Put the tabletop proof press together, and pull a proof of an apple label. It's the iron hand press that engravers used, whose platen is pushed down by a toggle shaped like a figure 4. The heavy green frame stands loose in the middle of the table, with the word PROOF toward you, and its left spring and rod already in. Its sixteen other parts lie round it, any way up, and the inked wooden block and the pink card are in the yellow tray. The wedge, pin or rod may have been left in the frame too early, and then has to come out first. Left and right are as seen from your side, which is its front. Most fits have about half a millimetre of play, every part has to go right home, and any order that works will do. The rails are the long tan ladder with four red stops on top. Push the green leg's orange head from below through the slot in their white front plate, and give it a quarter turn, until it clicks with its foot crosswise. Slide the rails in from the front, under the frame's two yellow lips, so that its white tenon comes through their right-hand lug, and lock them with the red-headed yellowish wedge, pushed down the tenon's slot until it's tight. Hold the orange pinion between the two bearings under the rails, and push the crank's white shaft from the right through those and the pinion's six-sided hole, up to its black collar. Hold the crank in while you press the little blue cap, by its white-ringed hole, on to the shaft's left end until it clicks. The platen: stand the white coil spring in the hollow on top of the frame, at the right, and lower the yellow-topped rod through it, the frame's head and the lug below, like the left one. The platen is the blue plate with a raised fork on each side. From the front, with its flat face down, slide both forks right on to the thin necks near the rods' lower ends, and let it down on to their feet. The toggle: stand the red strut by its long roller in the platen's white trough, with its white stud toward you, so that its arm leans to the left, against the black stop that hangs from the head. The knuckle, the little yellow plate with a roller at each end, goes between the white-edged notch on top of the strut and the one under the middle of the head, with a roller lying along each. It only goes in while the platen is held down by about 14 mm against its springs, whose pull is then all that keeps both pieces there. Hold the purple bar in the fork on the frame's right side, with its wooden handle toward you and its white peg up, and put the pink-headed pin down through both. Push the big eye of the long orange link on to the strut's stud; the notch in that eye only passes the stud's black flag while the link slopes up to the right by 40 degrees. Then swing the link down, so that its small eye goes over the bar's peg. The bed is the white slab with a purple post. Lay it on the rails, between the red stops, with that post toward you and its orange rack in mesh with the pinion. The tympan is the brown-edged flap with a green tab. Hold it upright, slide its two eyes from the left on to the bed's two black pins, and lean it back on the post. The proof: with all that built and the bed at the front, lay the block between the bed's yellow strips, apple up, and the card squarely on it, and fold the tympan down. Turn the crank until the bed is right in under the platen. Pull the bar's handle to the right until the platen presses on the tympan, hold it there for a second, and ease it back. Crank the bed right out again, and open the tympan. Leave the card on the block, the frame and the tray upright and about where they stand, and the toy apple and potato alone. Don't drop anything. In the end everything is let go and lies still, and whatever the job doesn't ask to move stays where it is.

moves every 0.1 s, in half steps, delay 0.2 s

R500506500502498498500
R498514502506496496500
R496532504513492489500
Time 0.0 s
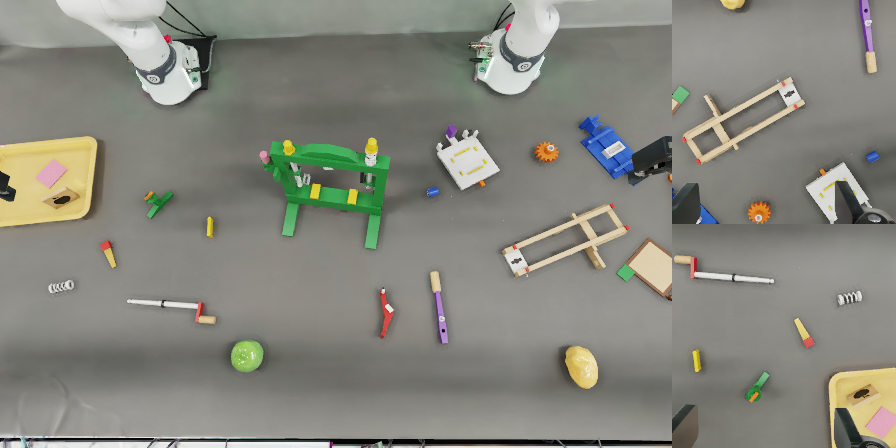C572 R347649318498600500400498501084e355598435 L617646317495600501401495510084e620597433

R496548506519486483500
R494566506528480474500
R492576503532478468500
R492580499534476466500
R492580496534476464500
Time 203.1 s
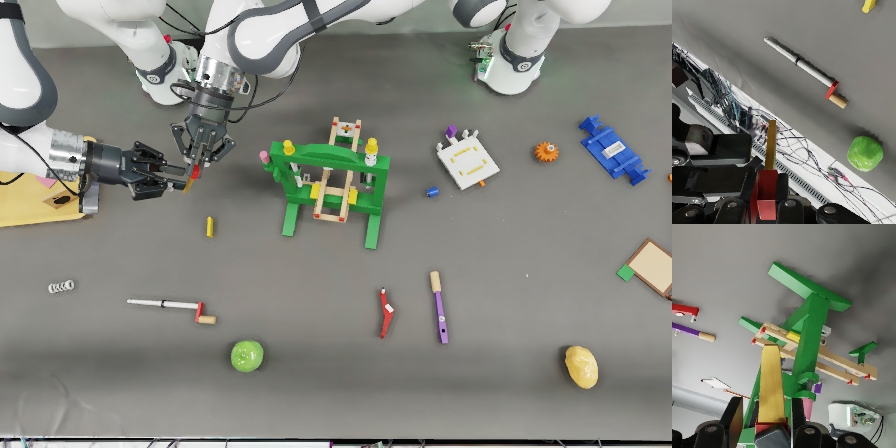C572 R412687344577563507474521594032e358595448 L416687344464555425577563509013e554640426

R508510503 L494484502
R508510503 L494490502
R506510500 L494498502
R504510500 L494502502
R502508498 L494504502
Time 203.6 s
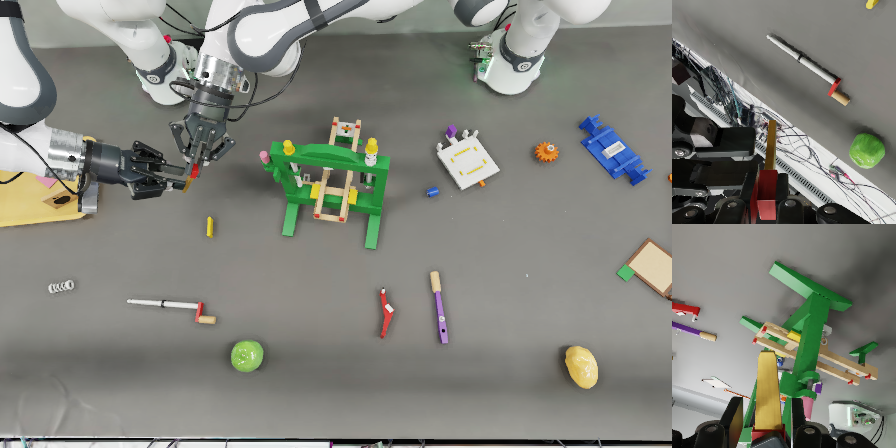C572 R412686344577563507474521594032e358595448 L416685344463555425577563509012e554639426

R500506498 L494504502
L494504502
L496504500
R500496496 L496502500
R500496496 L496502498
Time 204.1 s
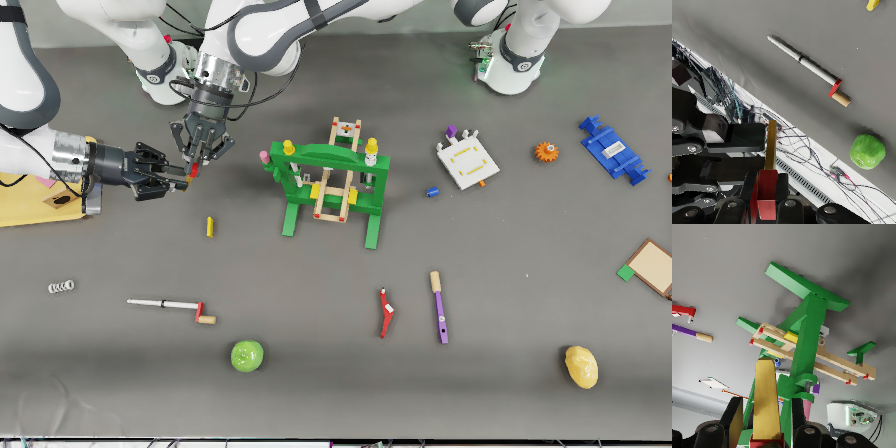C572 R412688345577563509474520594032e358595447 L416685345463555425577564509012e554639426

R500496498 L496500498
hold
hold
hold
hold
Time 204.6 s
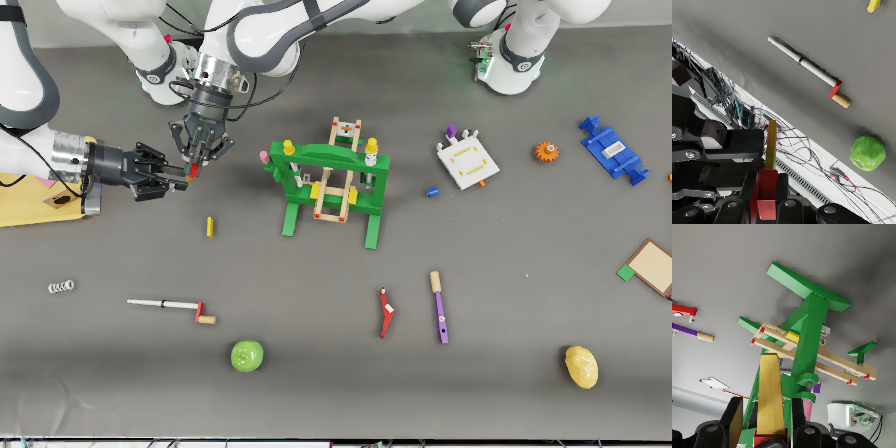C572 R412688344577563508474520594032e358595447 L416685345463555425576564509012e554640426

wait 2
R494496500
R488490499
R472478498
R456466497
R436456496
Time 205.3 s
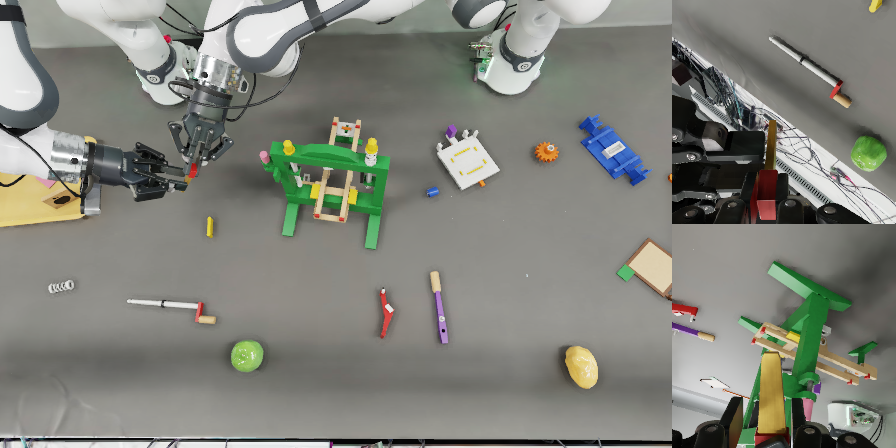C572 R412687344577563508474520594032e357595447 L415685344463555425576564509012e554640426

R422450499500498504500
R418458503495492510500
R419466507493486516500
R427482509487476521500 L507500510500502496490
R435496512482466525500 L513500521500502494490
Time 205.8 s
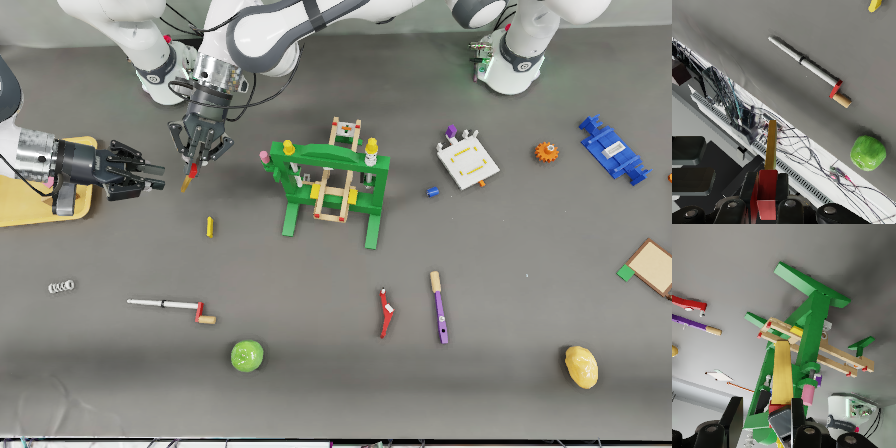C572 R403679342578562508473521594032e356595447 L415685344463555425576564509012e554640426

R439508512480462527528 L529502546503504488490
R441516508480460527528 L544502569503506484490
R454516505485468521526 L548500565503506484490
R458518503487470521513 L562500570505506482490
R460518501487470521500 L574504573505508478490
